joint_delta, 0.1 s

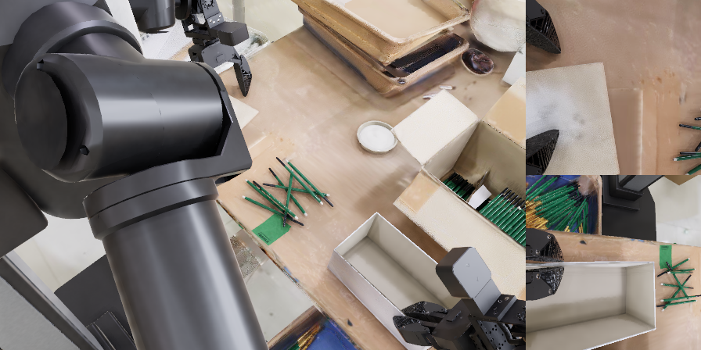R joints 28 -57 -18 -82 -4 -26 82, 239 -443 68, 1 57 -82, 100 -1 0, 5. L joints -19 37 -39 -100 -21 35 -72, 380 132 -2, -5 -43 -90, -100 1 5, 92. Camera -91 -473 803, 40 42 -81, 73 -69 0

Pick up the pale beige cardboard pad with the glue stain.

R527499472478491508506497 L502499499499500506499500
